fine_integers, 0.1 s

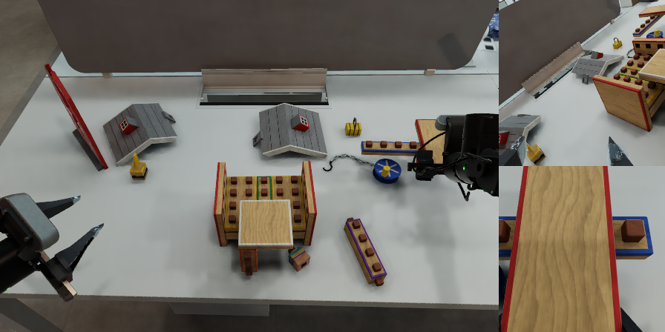R 508 -380 89, 67 -12 -73, -11 -99 6, 63. L 281 264 252, 77 -61 -17, -63 -68 -38, 53. Camera -1 -1 701, 64 4 -77, 2 -100 -3
50826,-38042,8915,28382,-1224,11022,6326,28145,26414,25183,19618,-11620,18985,5336

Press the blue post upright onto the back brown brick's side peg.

51175,-35367,11634,28439,478,11400,2181,28847,25573,26428,18669,-13003,19785,5242
